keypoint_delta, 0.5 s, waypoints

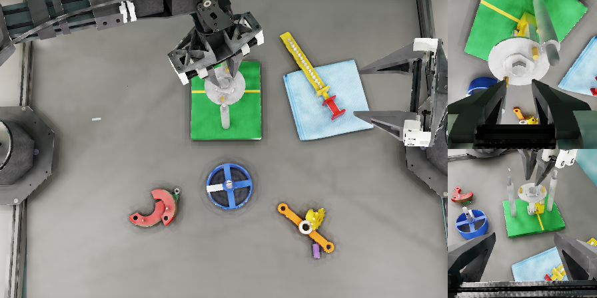R 203 578 203, -92 36 16, 17 1 98, 62. L -19 666 269, 10 98 -18, 88 0 48, 26. Camera 805, -3 98 20, 100 3 0

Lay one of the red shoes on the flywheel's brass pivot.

R500500500 L458498452489502492490503515
